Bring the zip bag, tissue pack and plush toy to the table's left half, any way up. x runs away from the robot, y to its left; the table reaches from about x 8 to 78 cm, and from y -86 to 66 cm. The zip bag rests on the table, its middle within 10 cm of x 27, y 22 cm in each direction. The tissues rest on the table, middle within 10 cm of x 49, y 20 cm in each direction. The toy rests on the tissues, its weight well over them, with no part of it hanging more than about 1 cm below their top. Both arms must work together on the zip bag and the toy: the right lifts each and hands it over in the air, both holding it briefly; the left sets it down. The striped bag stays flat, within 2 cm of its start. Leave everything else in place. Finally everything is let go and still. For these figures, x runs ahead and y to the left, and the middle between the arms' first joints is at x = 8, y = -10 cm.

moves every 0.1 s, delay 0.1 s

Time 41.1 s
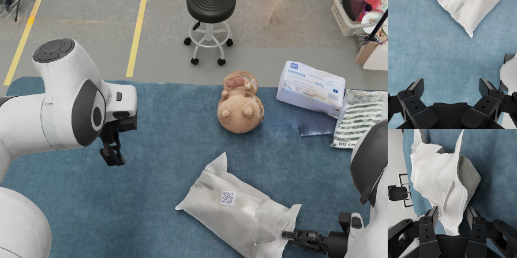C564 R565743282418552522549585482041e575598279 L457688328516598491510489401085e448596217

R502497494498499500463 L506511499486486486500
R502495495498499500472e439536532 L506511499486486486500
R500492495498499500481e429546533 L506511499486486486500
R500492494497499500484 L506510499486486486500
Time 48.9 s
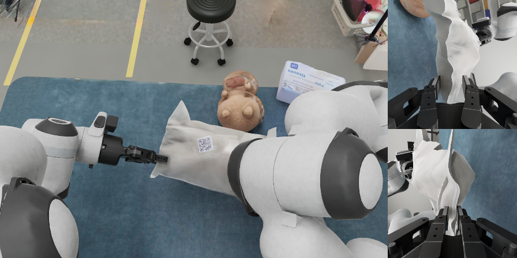C564 R556710324407535489535594505012e537614286 L482704326593535494533409473034e444590255

R497501499499500501540 L509500496
R497501499499500501540 L509500496
R497501499499500501540 L507500497499500501468
R498501499499500501540 L505499498499499501469
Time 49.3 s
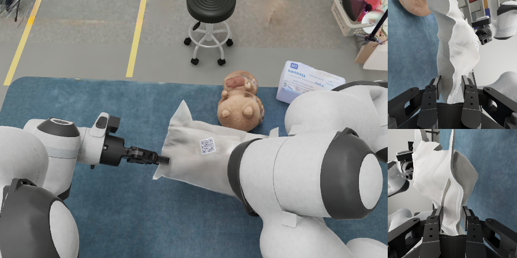C564 R555709323407534489534594505034e537614286 L483704325593535493532409473031e444590254

R499502500499501500540 L502499500499499501469
R501502501500501500538 L499499501500499501470
R502501501500501500530 L497499502
R502501501500501499522 L497500502
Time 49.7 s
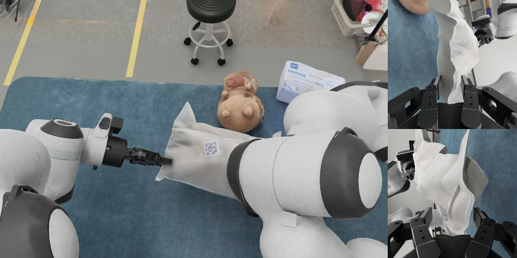C564 R555710323407534488533594504067e537614286 L484704324593536493533409474030e444590253

R502501501500501499513 L498500501
R502501501500501499505 L498501500
R502501501
R502501501
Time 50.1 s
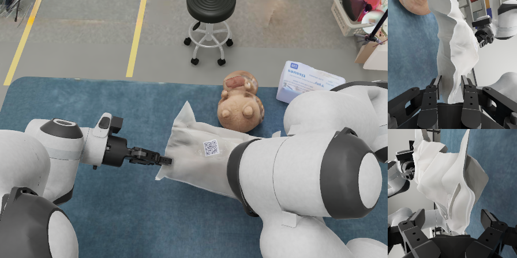C564 R555710323407534488534594504084e537614286 L484704324593537493534410474030e444590252

R502501501
hold
hold
hold
hold
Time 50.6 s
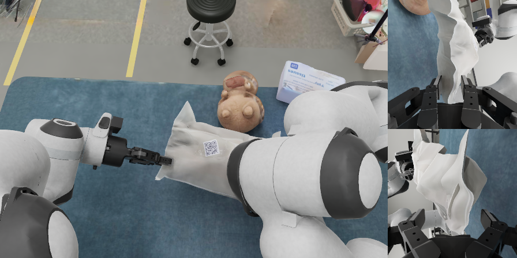C564 R555710323407535489534594504084e537614287 L484704324593537493534410474029e444590252

R501499500
R502499500
R512495502 L493501494500500499490
R522492504 L487502489499499499490
R530491511500501497500 L476503479499499498490
R534490516500501495500 L469503471499499497490
R532490518500501493500e515496507 L467502467500499496490
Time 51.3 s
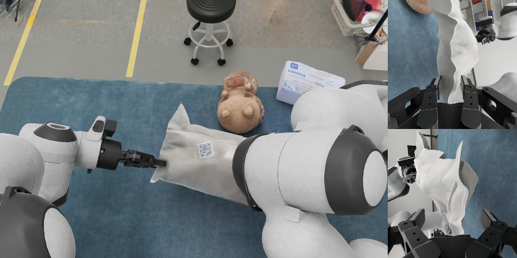C564 R561709325407536492536593503084e539614288 L479705322593537495535409476029e443590252

R527494522499501490500e506497502 L467501465501499496490
R521498525499501487500 L468500465502500496490
R517500528499502486500 L468499464502500496490
R511500523499501488500 L476498472502501496490
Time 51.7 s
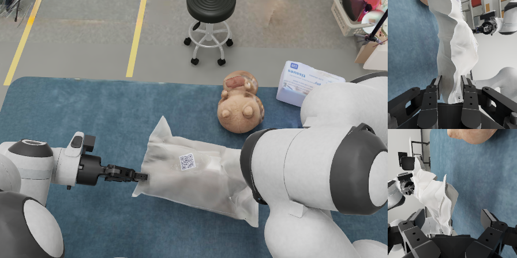C564 R570708333411546498546589501084e541614289 L466707312594535497533408480029e441590250

R509502525499502487500 L475500474502500496490
R510505527499503485500 L473503474502501496490
R512507531499504483500e482510497 L468506471502501496490
R509506524499502486500e484509498 L474506477501501496490
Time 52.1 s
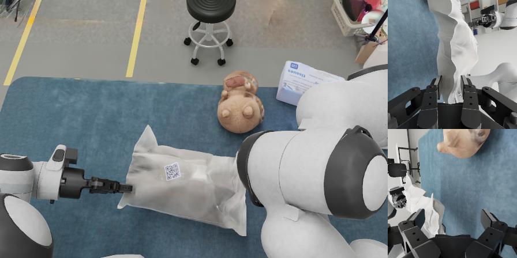C564 R574708339416554502554584498084e540614288 L459708306594533499532407480029e439590249

R509505524499502486500 L470509480501501497490
R511505526499503485500 L466512482501502497490
R513505530499504483500 L460514481501503497490
R510505524499503486500 L466512484501503496490
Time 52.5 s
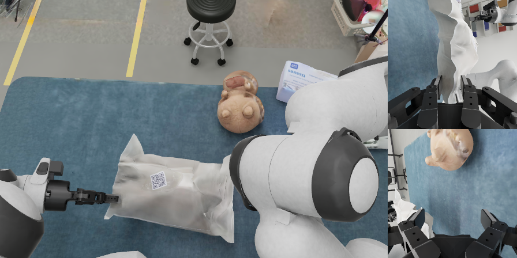C564 R578709347424565506564576494084e537615287 L450710301595532502532407481029e437591253

R510505525499503485500 L465514484500503496490
R511506526499503484500 L463516483500503496490
R514506530499504483500e482517501 L459518481500503496490
R510505524498503486500e485514501 L466515484500503496490
